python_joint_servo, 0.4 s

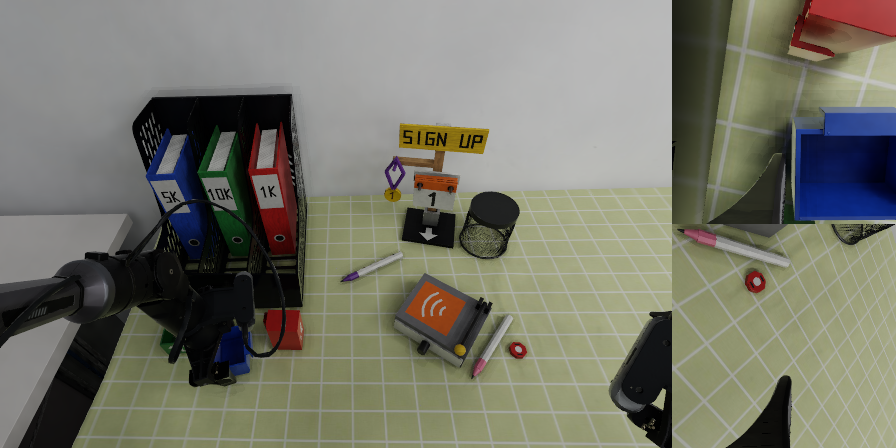R joints 9 38 -24 -13 40 -44, 198 -301 165, 66 -5 -75, 63 -50 59, 83. L joints -9 99 -46 -17 41 82, 269 220 28, 2 -17 -99, -98 -21 2, 83. Camera 23 24 591, 67 4 -74, 0 -100 -5
right.servo_j([0.151, 0.658, -0.421, -0.223, 0.704, -0.760])
right.gripper.move(0.083)
left.servo_j([-0.164, 1.733, -0.808, -0.291, 0.710, 1.424])
left.gripper.move(0.083)

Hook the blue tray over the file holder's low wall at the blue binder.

right.gripper.move(0.082)
left.servo_j([-0.164, 1.740, -0.804, -0.300, 0.698, 1.435])
left.gripper.move(0.082)
